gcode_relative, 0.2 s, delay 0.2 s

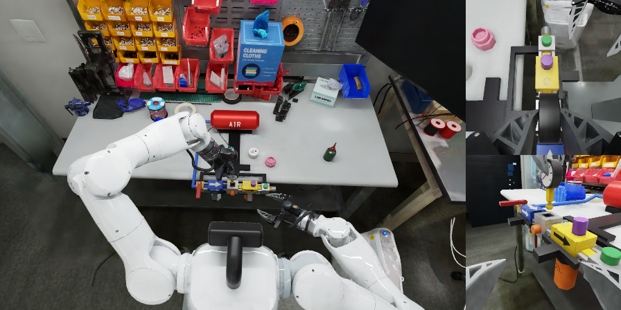R 319 -107 55, 46 85 -26, 88 -48 0, 69. L 400 24 130, 1 -47 -88, -100 0 -1, 18. Camera -143 2 1061, 56 2 -83, 5 -100 1

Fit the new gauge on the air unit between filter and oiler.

T1 G91 G1 X0.0 Y0.0 Z0.0 A0.0 B0.0 C0.0 S70.1
T2 G91 G1 X-0.3 Y-0.3 Z0.0 A0.1 B-0.1 C-0.1 S0.0
